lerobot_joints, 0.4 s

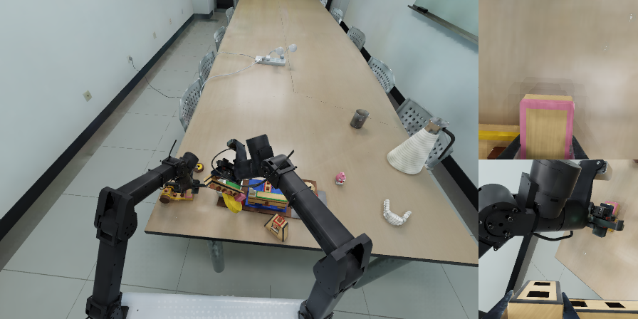R joints 27 99 98 -40 -37 36, 364 1 273, 24 81 -53, 26 -58 -77, 31. L joints -21 127 106 -55 -6 -19, 453 147 30, 22 1 -97, -2 -100 -1, 31. Camera -64 -69 820, 67 0 -74, 2 -100 2
{"right_j1.pos": 27.2, "right_j2.pos": 99.1, "right_j3.pos": 98.1, "right_j4.pos": -40.3, "right_j5.pos": -37.0, "right_j6.pos": 35.7, "right_grip.pos": 36, "left_j1.pos": -21.0, "left_j2.pos": 127.3, "left_j3.pos": 105.7, "left_j4.pos": -55.0, "left_j5.pos": -5.6, "left_j6.pos": -18.6, "left_grip.pos": 35}

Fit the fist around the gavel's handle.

{"right_j1.pos": 24.4, "right_j2.pos": 102.9, "right_j3.pos": 97.9, "right_j4.pos": -45.7, "right_j5.pos": -42.5, "right_j6.pos": 47.5, "right_grip.pos": 0, "left_j1.pos": -21.0, "left_j2.pos": 127.3, "left_j3.pos": 105.7, "left_j4.pos": -55.0, "left_j5.pos": -5.6, "left_j6.pos": -18.6, "left_grip.pos": 0}
